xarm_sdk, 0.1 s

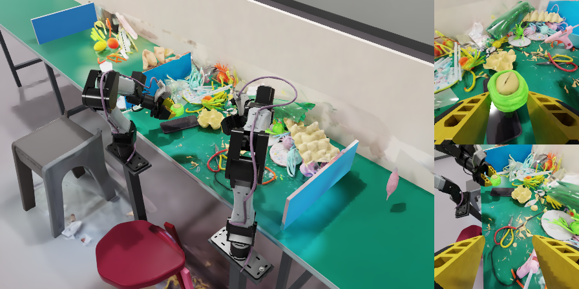R 261 -24 214, 12 78 -61, 97 -21 -8, 74. L 244 313 106, 71 -55 -44, -62 -79 0, 51. Camera -522 -747 1031, 53 55 -65, 72 -69 0
right.set_servo_cartesian([261.1, -24.3, 214.1, -172.1, -52.1, 71.5])
right.set_gripper_position(666)
left.set_servo_cartesian([243.9, 312.9, 106.4, -179.7, -63.7, -38.3])
left.set_gripper_position(456)

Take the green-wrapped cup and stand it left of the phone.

right.set_servo_cartesian([262.7, -69.7, 210.2, -168.2, -46.1, 57.5])
right.set_gripper_position(667)
left.set_servo_cartesian([252.2, 353.7, 95.2, -180.6, -63.5, -23.6])
left.set_gripper_position(403)
